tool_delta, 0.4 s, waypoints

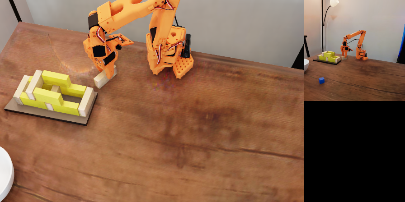R -106 669 503, -1 100 1, -74 -1 67, 22. Camera 700, 0 84 54, 100 0 0

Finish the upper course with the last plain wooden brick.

R500498502500500500499
